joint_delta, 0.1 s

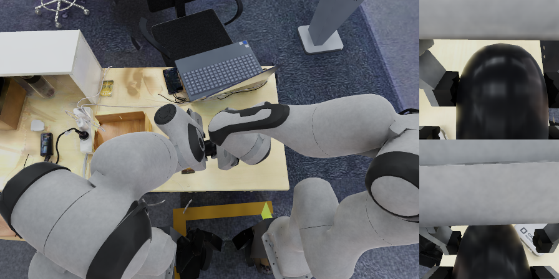R joints 91 -19 -56 -162 60 164 -68, 310 -2 171, 0 58 -81, 100 -1 0, 58. L joints -18 -10 -17 -162 -53 156 147, 318 33 155, 1 -35 -94, -100 -1 -1, 76. Camera -45 35 1057, 40 -3 -92, -8 -100 0

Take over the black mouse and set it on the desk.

R497503498499497500495495 L500499501500503492500502
